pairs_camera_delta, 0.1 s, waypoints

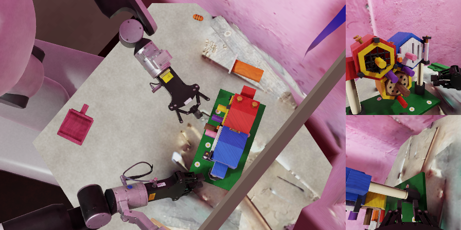R 58 159 1275, 92 -16 35, -16 68 72, 20. L 62 -1 1302, 64 77 4, -76 64 -9, 0. Camera 1343, 0 -18 -98

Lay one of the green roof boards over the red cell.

R: position x=+3 y=+38 z=+1 rotation rx=-9.1 ry=-2.8 rz=+0.0 | L: position x=+5 y=-46 z=-6 rotation rx=+0.9 ry=-2.2 rz=-5.9 grip=+18
